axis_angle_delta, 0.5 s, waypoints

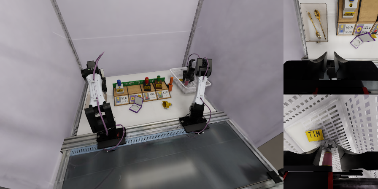R 467 -495 20, 43 -17 -89, -37 -93 0, 60. L 208 326 228, 58 -1 -81, 0 -100 1, 25. Camera -432 176 756, 72 -14 -68, -19 -98 0

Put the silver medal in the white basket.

right position: 0.4 -0.3 1.1; rotation: -0.49 -0.86 0.15 1.4; gripper: 6.0
left position: 0.0 0.0 0.0; gripper: 2.4
